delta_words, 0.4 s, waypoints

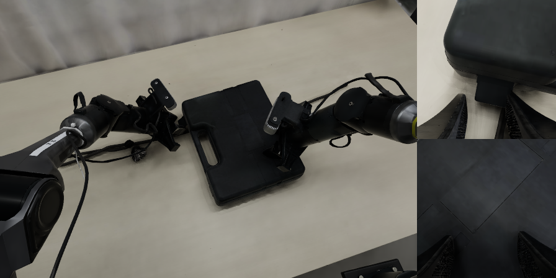R 148 582 299, -43 88 20, 41 -1 91, 55. L -81 629 372, 54 76 36, 56 -1 -83, 34. Camera 656, 0 89 47, 100 0 0

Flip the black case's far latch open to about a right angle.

R right 3 down 17 near 14 tipnear 4 ccw 1 tipright 1 open 1 L left 2 up 10 near 1 tipnear 8 ccw 1 tipleft 21 close 14
